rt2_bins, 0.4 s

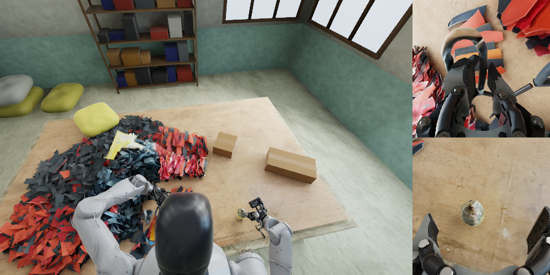R 361 -351 208, 72 39 -57, 48 -88 1, 121. L 431 201 149, -2 -63 -78, -67 59 -45, 11. Camera -44 -65 1324, 66 0 -75, 2 -100 1

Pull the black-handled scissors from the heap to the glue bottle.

0 128 128 128 128 128 128 0 119 112 136 136 134 112 255
